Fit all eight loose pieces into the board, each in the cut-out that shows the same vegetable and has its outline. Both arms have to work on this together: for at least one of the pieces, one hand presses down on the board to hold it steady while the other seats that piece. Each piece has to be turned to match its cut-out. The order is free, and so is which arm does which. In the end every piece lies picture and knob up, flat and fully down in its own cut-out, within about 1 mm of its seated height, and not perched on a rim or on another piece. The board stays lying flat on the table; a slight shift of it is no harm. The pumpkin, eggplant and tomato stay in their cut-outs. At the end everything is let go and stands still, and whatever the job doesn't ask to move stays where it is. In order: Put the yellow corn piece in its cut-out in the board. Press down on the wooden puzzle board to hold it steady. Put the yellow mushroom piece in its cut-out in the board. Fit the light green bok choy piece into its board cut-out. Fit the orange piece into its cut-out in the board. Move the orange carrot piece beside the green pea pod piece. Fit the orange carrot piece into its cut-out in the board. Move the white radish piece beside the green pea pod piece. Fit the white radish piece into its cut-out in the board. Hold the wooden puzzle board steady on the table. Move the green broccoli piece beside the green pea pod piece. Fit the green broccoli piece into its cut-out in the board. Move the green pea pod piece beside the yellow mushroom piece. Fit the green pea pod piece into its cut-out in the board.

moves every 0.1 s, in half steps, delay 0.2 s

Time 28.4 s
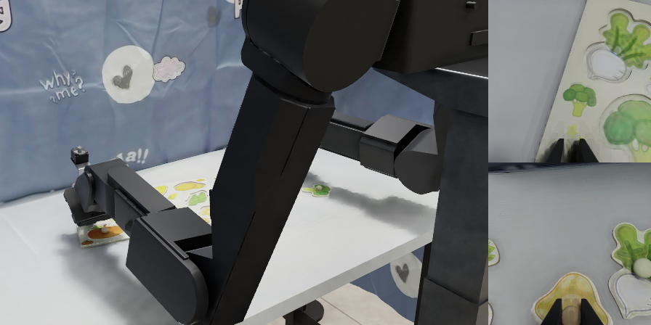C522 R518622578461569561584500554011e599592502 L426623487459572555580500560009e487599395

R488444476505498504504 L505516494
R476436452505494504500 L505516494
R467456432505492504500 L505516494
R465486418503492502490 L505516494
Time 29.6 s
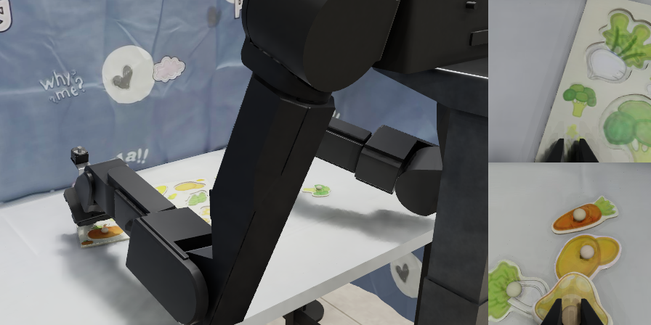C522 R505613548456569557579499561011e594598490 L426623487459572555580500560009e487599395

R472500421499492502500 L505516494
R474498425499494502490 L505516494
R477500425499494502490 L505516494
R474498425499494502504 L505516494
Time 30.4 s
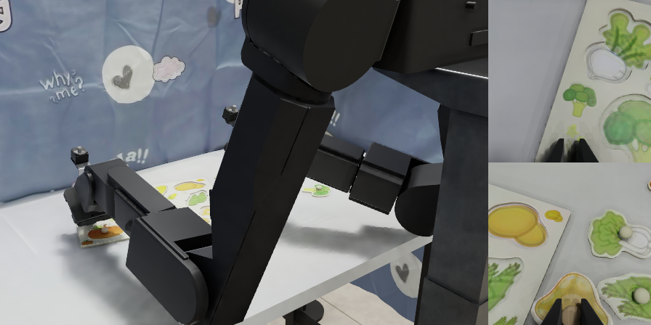C522 R494613522453570554575499566011e587602478 L426623487459572555580500560009e487599395

R477506435500492500504 L505516494
R483508449499494502500 L505516494
R489516452 L505516494
R495520461498498499490e500500500 L505516494
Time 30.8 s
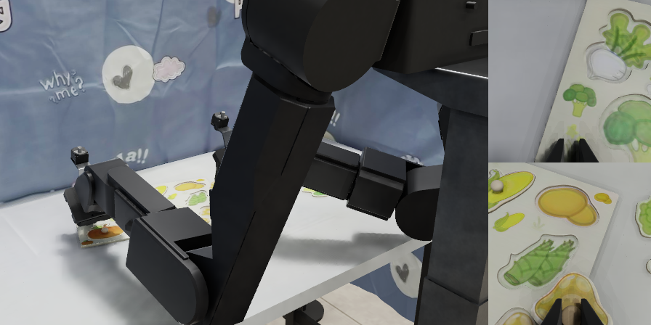C522 R488613510451570551572500569011e584602475 L426623487459572555580500560009e487599395

R494516468e500498510 L505516494
R496510479501494498504 L505516494
R500506500 L505516494
R502508504 L505516494
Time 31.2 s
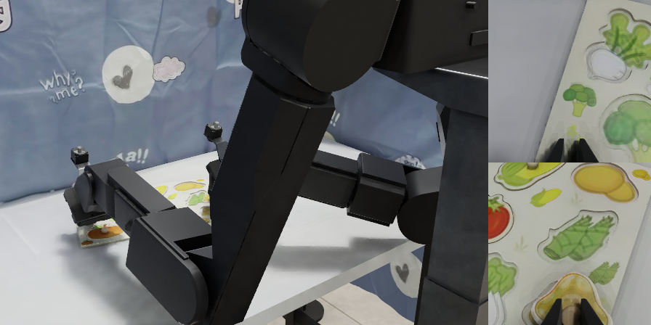C522 R486616501450572549571501571011e583602473 L426623487459572555580500560009e487599395

R503514502501502498490 L505516494
R502514497e503496520 L505516494
R500516493500500500504e503494522 L505516494
R498508496506496499500 L503516492
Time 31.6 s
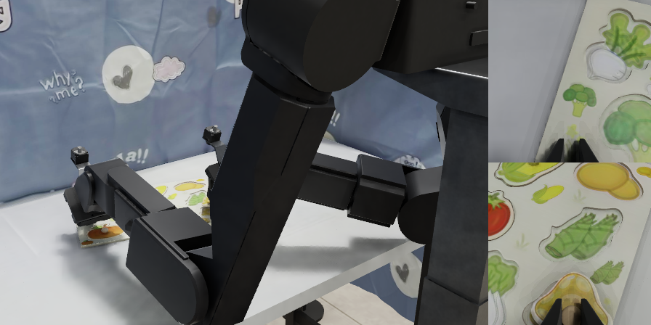C522 R486618501451572549572502569011e583602473 L426623487459572555580500560009e487599395

R505508506 L505516494
R507504508503500500490 L505516494
R507502508 L505516494
R507502508501500498504 L505516494
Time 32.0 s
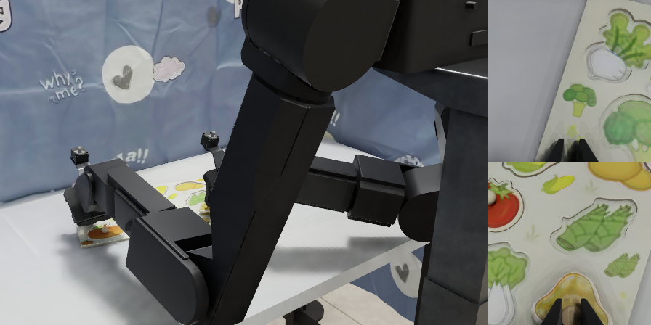C522 R485619500450571549571501571011e582601475 L426623487459572555580500560009e487599395

R507502508 L505516494
R507500508 L505516494
R504498505502500501490 L505516494
R500496503 L505516494
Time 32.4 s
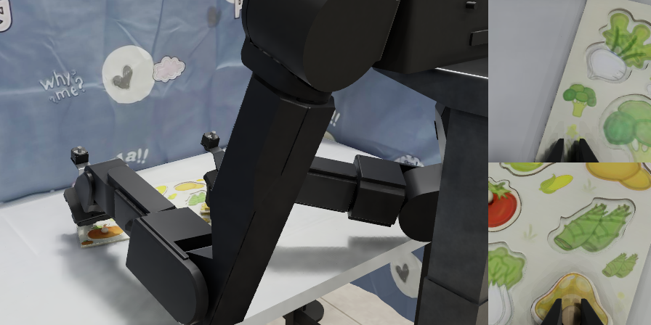C522 R486620500450571550571500571011e583601475 L426623487459572555580500560009e487599395

R500498500500500500504 L505516494
L505516494
R498498503502502501500 L505516494
R496498505503504502490 L505516494
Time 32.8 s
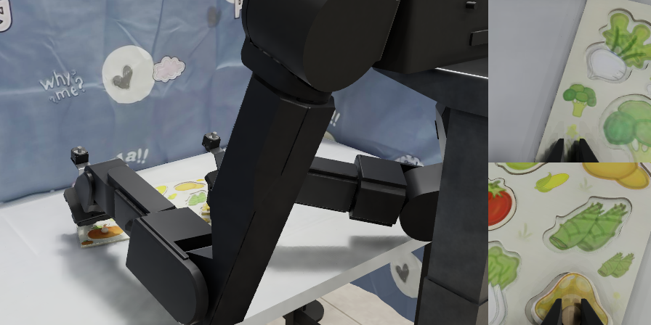C522 R486620501450571549571500571011e583601475 L426623487459572555580500560009e487599395

R496502502 L505516494
R497506498500502500504e493496512 L505516494
R498508496e495494516 L505516494
R495504494 L505516494
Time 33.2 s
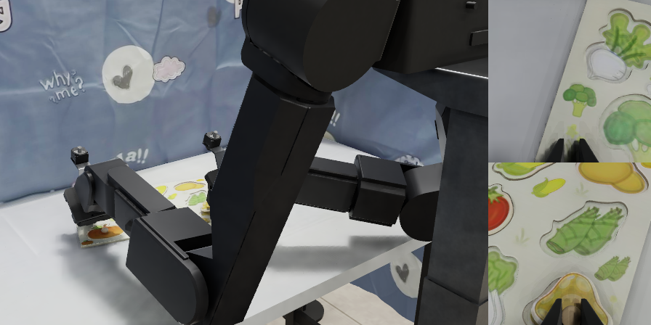C522 R486620501451570551573501569011e583601476 L426623487459572555580500560009e487599395

R503510500501500498490 L505516494
R504514498 L505516494
R505514496498500496504 L505516494
R504512495e501498508 L505516494
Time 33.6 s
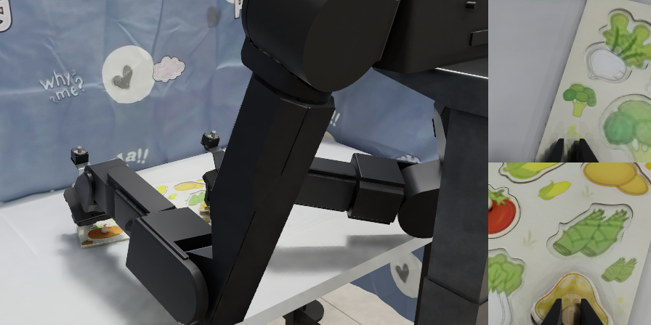C522 R485619501450569552572500570011e582600477 L426623487459572555580500560010e487599395

R502510497e501498508 L505516494
R502506501501500498490 L505516494
R502504504 L505516494
R503504500500500500504 L505516494
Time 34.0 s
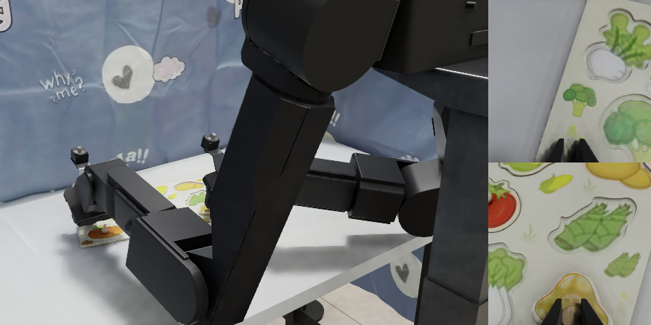C522 R485620500450570551572500570011e582600478 L426623487459572555580500560010e487599395

R501504498 L505516494
R503504500 L505516494
R503504500498500499490 L505516494
L505516494
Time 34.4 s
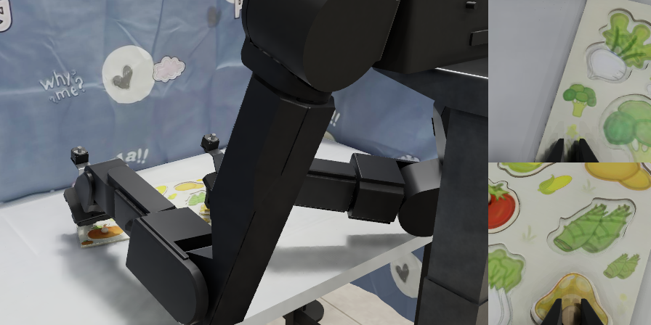C522 R485620500450570551572500570011e582600478 L426623487459572555580500560010e487599395

R501502498500500500504 L505516494
L505516494
L505516494
R500502500498500499490 L505516494
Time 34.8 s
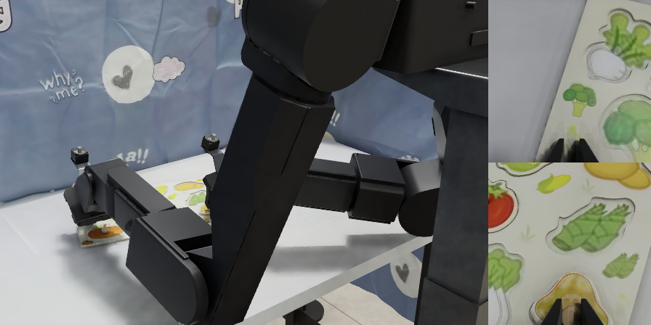C522 R485621500450570551572500570011e582600478 L426623487459572555580500560010e487599395

R501504496 L505516494
R501506496497498498504 L503516492
R499506494e497494513 L505516494
R501504496 L505516494
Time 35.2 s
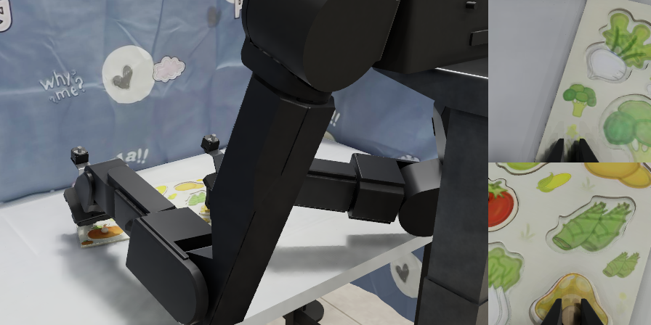C522 R485621500450570551572500570011e582600479 L426623487459572555580500560010e487599395

R502508494500498497490 L505516494
R501504498 L505516494
R501504498500498497504 L505516494
R501504498 L505516494
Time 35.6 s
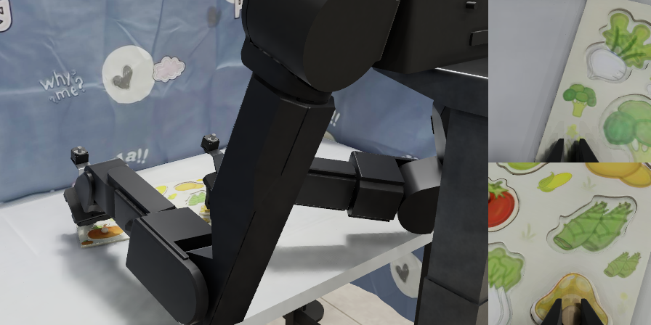C522 R485621500450571550572501570011e581600480 L426623487459572555580500560010e487599395

R502506497 L505516494
R502506497498500499490 L505516494
R501504498 L505516494
R501504498498500499504 L505516494
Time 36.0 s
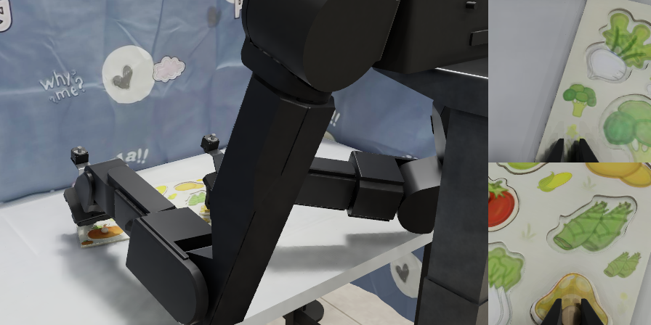C522 R485621500450571550572501570012e581600480 L426623487459572555580500560010e487599395

R501504498 L505516494
R501502496 L505516494
R501500496498500499490 L505516494
R500500493 L505516494
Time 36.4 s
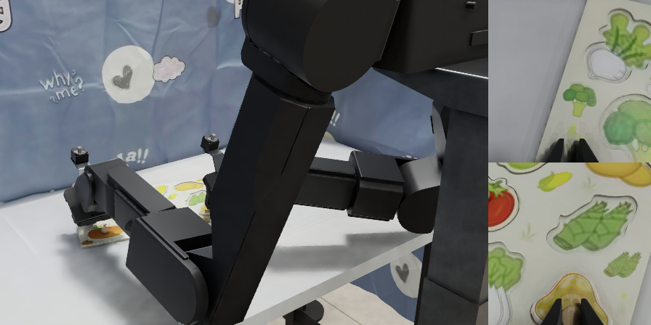C522 R485621500451571550572501570012e581599480 L426623487459572555580500560010e487599395

R500502493498498499504 L505516494
R500502493e500496510 L505516494
R500502493e500496510 L505516494
R498496499502498501490 L505516494
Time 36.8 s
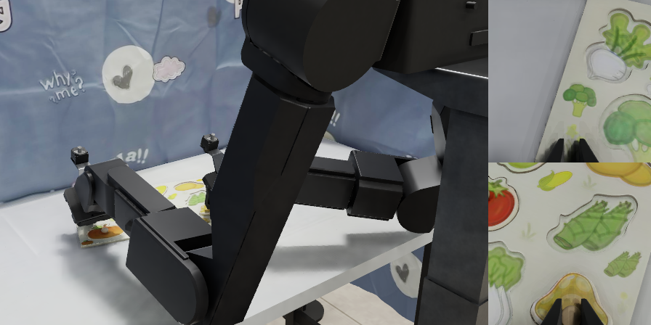C522 R485621499451573548571501570012e581599481 L426622487459572555580500560010e487599395

R498498499 L505516494
R500498497499500502504 L505516494
L505516494
L505516494
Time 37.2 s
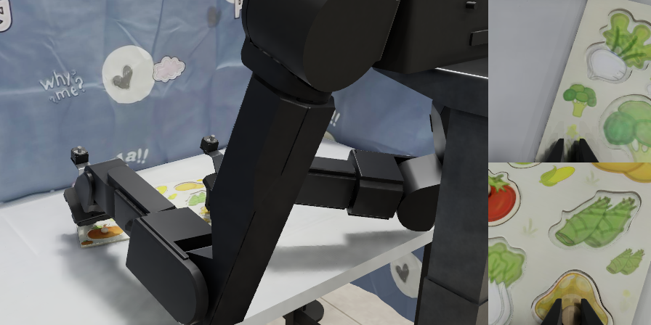C522 R485621499451572549571501570011e581599482 L426622487459572555580500560010e487599395

R500498497499500502490 L505516494
R500502500 L505516494
R500504500500504500504 L505516494
R500504500 L505516494
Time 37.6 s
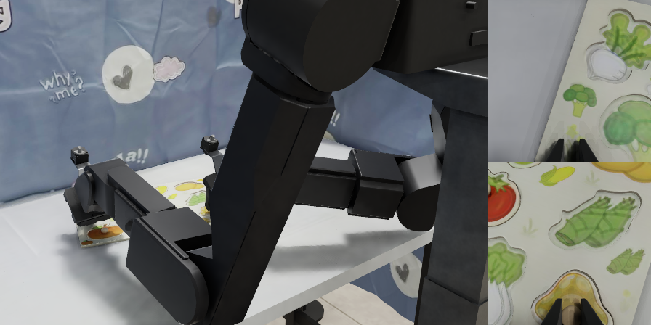C522 R485621499451572548571501570011e581599482 L426622487459572555580500560010e487599395

L505516494
R502504501501500498490 L505516494
R502504501 L505516494
R500504500500500500504 L505516494
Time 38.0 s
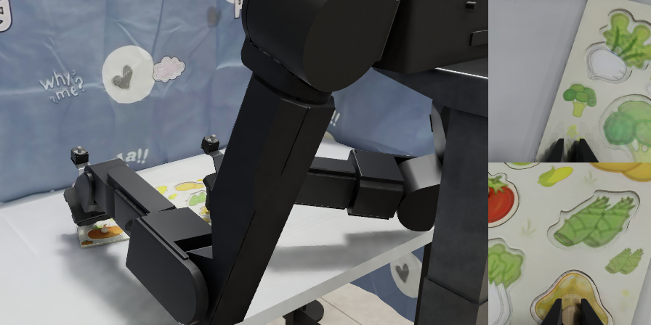C522 R485621499451572549572502570011e581599482 L426623487459572555580500560010e487599395

L503516492
R502504501 L505516494
R502504501498502499490 L505516494
R501504498 L505516494
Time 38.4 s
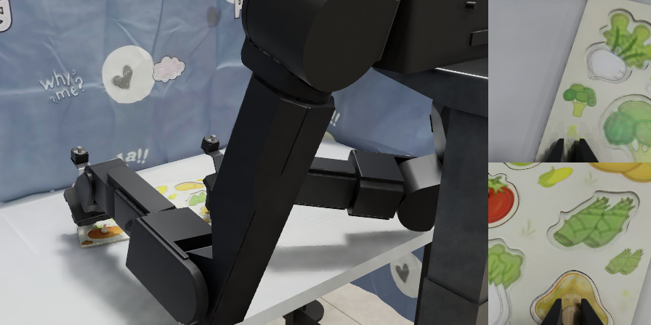C522 R485621500451572549572501570012e581599482 L426623487459572555580500560010e487599395

R501504498500500500504 L505516494
R501504498 L505516494
R501504498 L505516494
R501502498498500499490 L505516494
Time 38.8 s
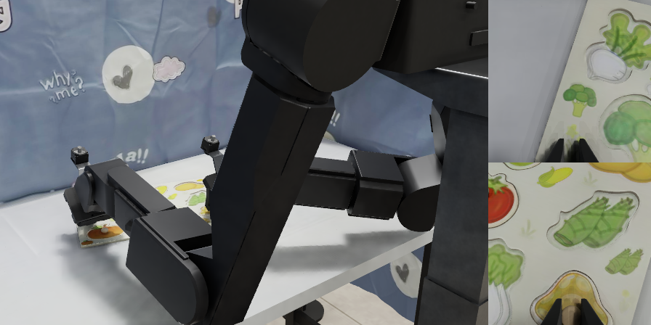C522 R485621500451572549572501570012e581599481 L426623487459572555580500560010e487599395

L505516494
R496492502502500501514 L505516494
R492482507505500504507 L505516494
R488472509505500506507 L505516494
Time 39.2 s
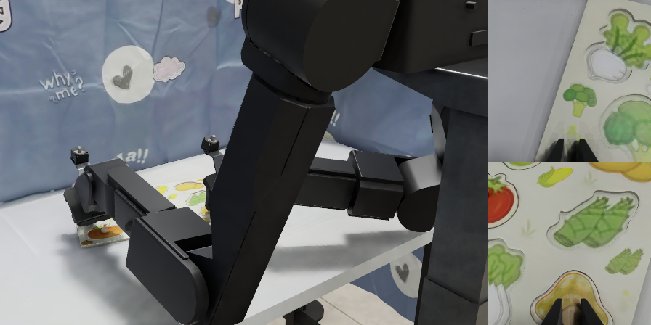C522 R485622499451572549572501569013e581599481 L426623487459572555580500560010e487599395

R484458508506498509500 L503516492
R490460503505498506508 L505516494
R498464499505496504508 L505516494
R501470496503496502505e498488529 L505516494
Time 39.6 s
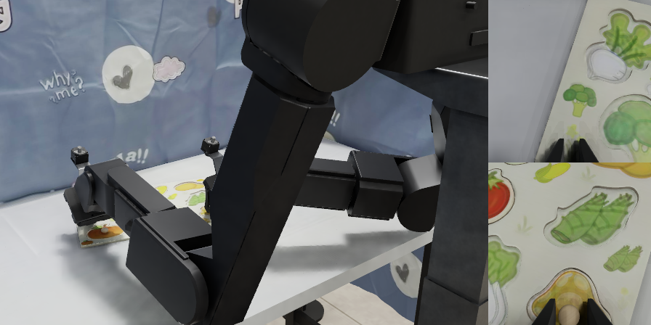C522 R486622500452573549572500569022e581599482 L426623487459572555580500560010e487599395

R497470500505496504500e497488530 L505516494
R496466509508496506521 L505516494
R495460506507498508521 L505516494
R497460500504498508512 L505516494
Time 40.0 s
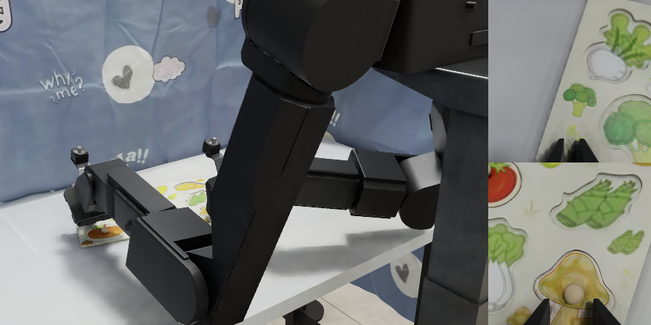C522 R488622497453574548571499570035e581599483 L426623487459572555580500560010e487599395

R496464502504498508500 L505516494
R495470506505498506500 L505516494
R494474508505498506500 L505516494
R493474510505498506500 L505516494
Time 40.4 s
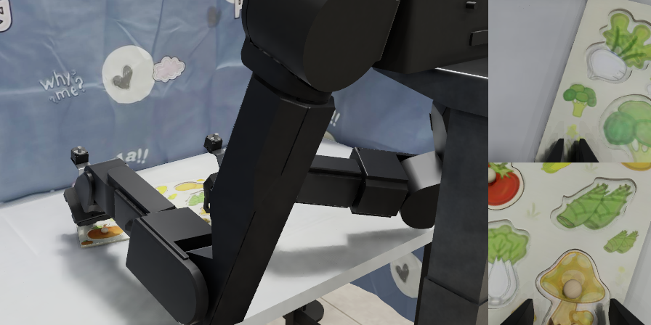C522 R488620496453574548571500570047e582598484 L426623487459572555580500560010e487599395

R493474510505500506500 L505516494
R493474510505500506500 L505516494
R492480507504498505500 L505516494
R494484505 L505516494
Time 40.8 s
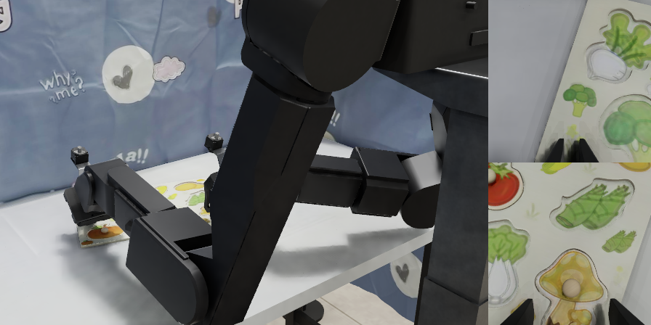C522 R488619496452573549571500570047e582598484 L426623487459572555580500560010e487599395

R496490505 L505516494
R499496502 L505516494
L505516494
L505516494
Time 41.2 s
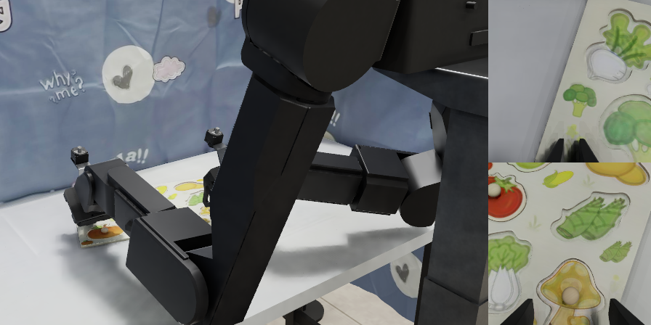C522 R488617497451572549571500571047e583598486 L426623487459572555580500560010e487599395

L505516494
L505516494
L505516494
R502488511500488500500 L505516494
R502474524500476500500 L505516494
R508470556503470502500 L503516492
R510478566503466502500 L505516494
R515488577503468502500 L505516494
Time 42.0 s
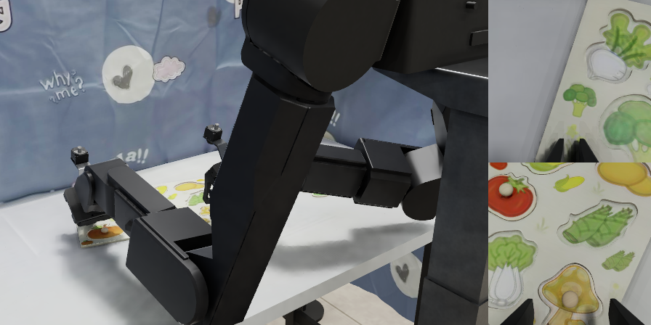C522 R487614499443573539557501582047e587595493 L426623487459572555580500560010e487599395

R515494577503468502500 L505516494
R513496578503470502500 L505516494
R513502578503470500500 L505516494
R516510585502470497500 L505516494
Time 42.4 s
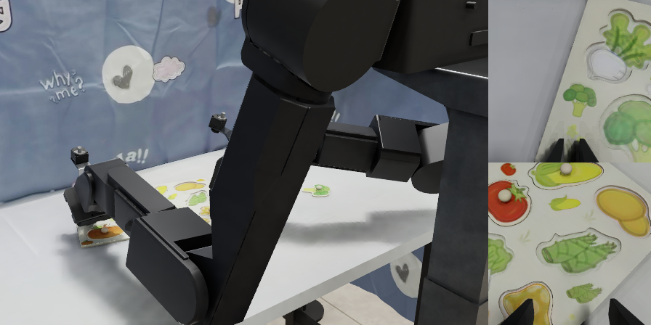C522 R489612510432570522531501595047e597587508 L426623487459572555580500560010e487599395

R516512585502472497500 L505516494
R515512589502472497500 L505516494
R514514584501470496500 L505516494
R515518589502472497500 L505516494
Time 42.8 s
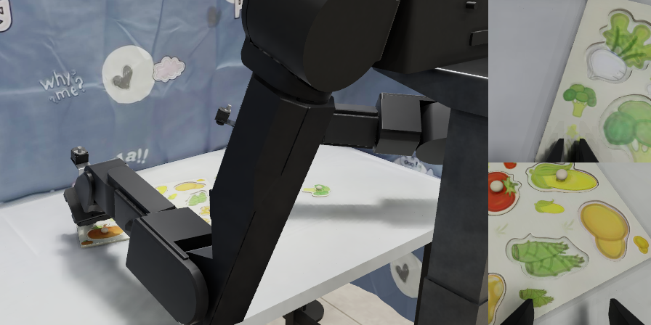C522 R490612522428570502504500600047e602576520 L426623487459572555580500560010e487599395

R516522585501474496500 L505516494
R515526559500488493500 L505516494
R513524553499490494500 L505516494
R511522536497482498500 L505516494
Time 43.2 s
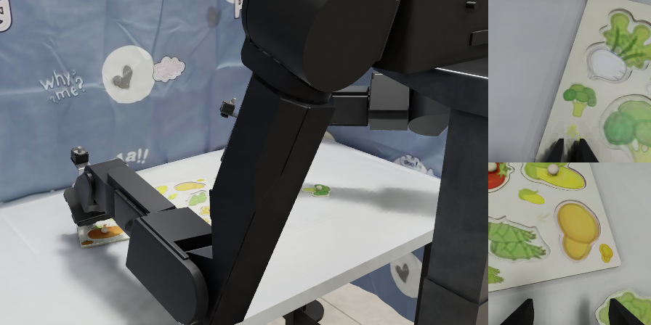C522 R492613536430570490484498599047e601566528 L426623487459572555580500560010e487599395

R508522552501486496500 L505516494
R504514544502492497500 L505516494
R499518524 L505516494
R496520512 L505516494
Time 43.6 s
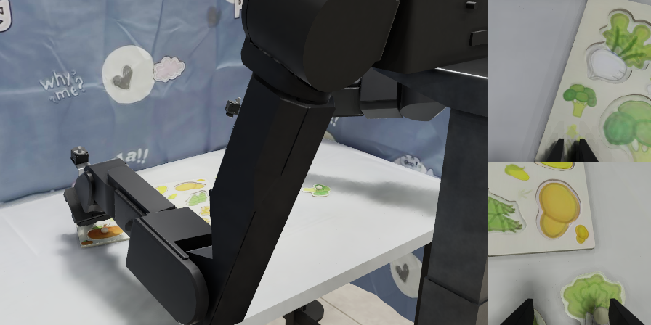C522 R495615543431570481472498596047e598560531 L426623487459572555580500560010e487599395

R497518510 L505516494
R497512513 L505516494
R496510515498498499500 L505516494
R496510512 L503516492
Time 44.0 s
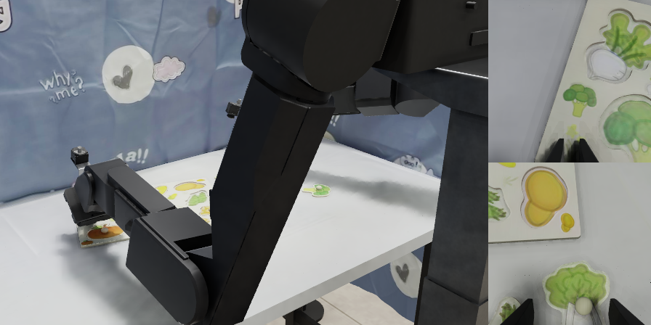C522 R495617545432570480471499596047e595558532 L426623487459572555580500560010e487599395

R495512514 L505516494
R496510505 L505516494
R497510498 L505516494
R495506494 L505516494
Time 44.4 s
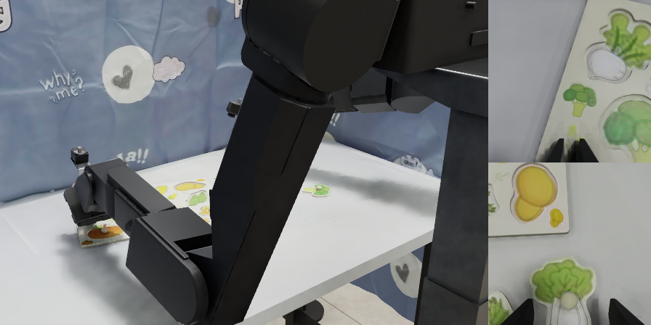C522 R495617548432571480471499596047e594557533 L426623487459572555580500560010e487599395

R495506494 L505516494
R495504494 L505516494
R495506494 L505516494
R495504494 L505516494
R497506498 L503516492
R500504500 L505516494
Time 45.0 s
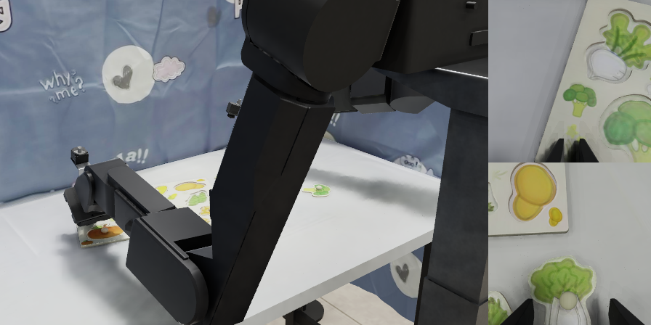C522 R494618547432570479470499595047e593557533 L426623487459572555580500560010e487599395

R503504502 L505516494
L505516494
L505516494
R498508496 L505516494
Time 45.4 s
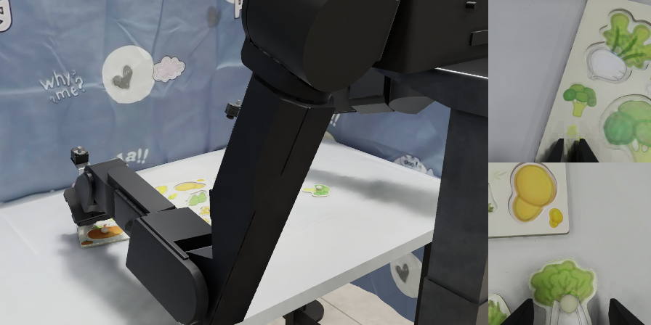C522 R494618547432571479470500595047e592557532 L426623487459572555580500560010e487599395

R495514494 L505516494
R493514492501500498500 L505516494
R494516491 L505516494
R496518492 L505516494
R499520494 L505516494
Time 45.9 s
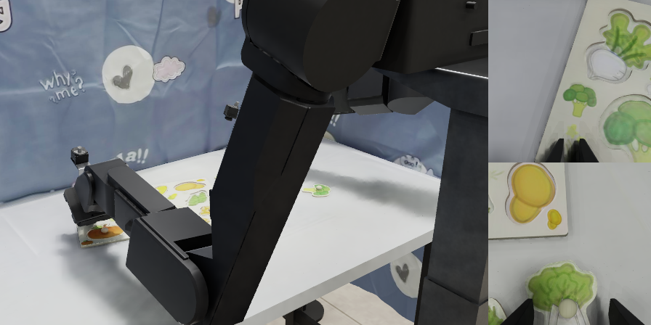C522 R493619547432571480470498595047e591557532 L426623487459572555580500560010e487599395

R501522496497502498484 L505516494
R501520496498502499484 L505516494
R500516493498500499491 L505516494
R502514491 L505516494
